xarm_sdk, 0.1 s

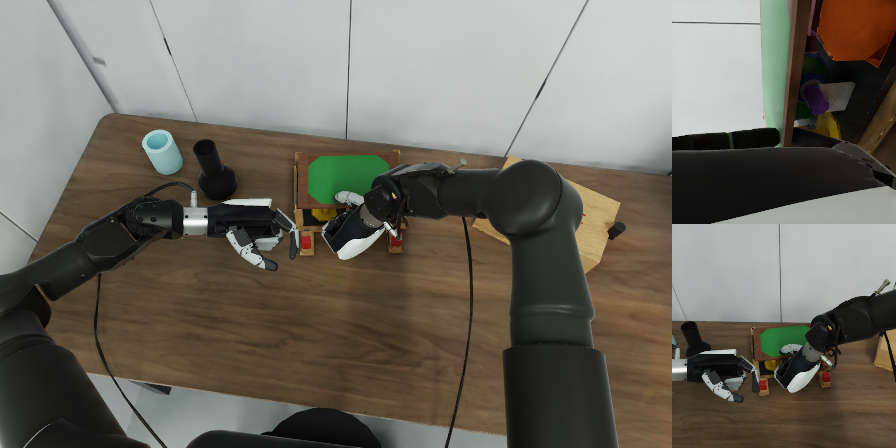R 511 52 68, 85 47 -24, -22 -10 -97, 6, tips -52 141 166, -49 163 162, -39 119 98, -57 126 97, -77 128 95. L 341 119 139, -74 -68 0, 68 -74 -2, 22, tips 55 133 170, 51 176 163, 41 124 102, 57 127 101, 77 129 98. Camera 37 -9 846, 48 6 -88, 13 -99 0
right.set_servo_cartesian([510.9, 52.2, 67.6, -104.2, 1.2, -61.2])
right.set_gripper_position(51)
right.move_thumb(-51.7, 141.1, 166.1)
right.move_index(-49.1, 162.9, 161.8)
right.move_middle(-39.4, 119.3, 98.1)
right.move_ring(-56.6, 125.6, 97.3)
right.move_little(-76.6, 127.9, 94.6)
left.set_servo_cartesian([341.4, 119.0, 139.2, -101.9, 89.1, 120.6])
left.set_gripper_position(198)
left.move_thumb(55.2, 133.0, 169.7)
left.move_index(51.4, 175.9, 162.5)
left.move_middle(41.3, 124.1, 101.8)
left.move_ring(56.7, 126.6, 100.5)
left.move_little(77.2, 128.8, 98.1)

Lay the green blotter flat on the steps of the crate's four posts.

right.set_servo_cartesian([510.8, 52.5, 67.6, -104.4, 0.9, -61.2])
right.set_gripper_position(268)
right.move_thumb(-54.6, 132.9, 168.7)
right.move_index(-51.6, 171.5, 164.7)
left.set_servo_cartesian([341.5, 119.0, 139.2, -101.7, 89.1, 120.9])
left.set_gripper_position(261)
left.move_index(51.3, 175.7, 162.5)
